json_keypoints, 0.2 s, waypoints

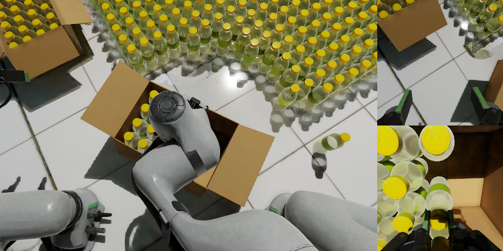R 214 6 171, 0 0 -100, -45 -89 0, 30. L 343 445 370, 44 -2 -90, 3 -100 4, 90. Camera 57 -47 925, 28 3 -96, 2 -100 -3
{"right": {"points": [214.3, 6.4, 291.1, 225.7, 28.3, 171.0, 203.0, -16.4, 171.2]}, "left": {"points": [290.4, 447.7, 477.7, 345.0, 390.4, 372.1, 341.3, 500.5, 367.9]}}

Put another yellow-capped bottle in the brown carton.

{"right": {"points": [213.2, 6.3, 289.2, 217.9, 17.1, 169.1, 206.7, -5.2, 169.2]}}
